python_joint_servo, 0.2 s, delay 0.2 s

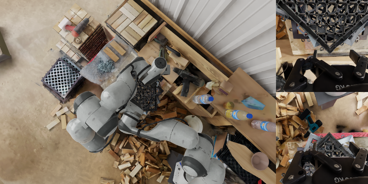R joints 33 48 47 -89 -28 122 106, 213 282 112, -15 6 -99, 34 94 0, 88. L joints -14 21 -8 -117 4 137 -4, 552 158 106, 0 1 -100, 34 94 1, 88. Camera 283 176 1282, 8 3 -100, 41 -91 0
right.servo_j([0.580, 0.834, 0.815, -1.556, -0.491, 2.137, 1.848])
right.gripper.move(0.088)
left.servo_j([-0.248, 0.359, -0.148, -2.042, 0.078, 2.392, -0.075])
left.gripper.move(0.088)

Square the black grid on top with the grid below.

right.servo_j([0.598, 0.873, 0.796, -1.558, -0.508, 2.168, 1.859])
right.gripper.move(0.081)
left.servo_j([-0.244, 0.423, -0.148, -2.007, 0.078, 2.416, -0.075])
left.gripper.move(0.082)
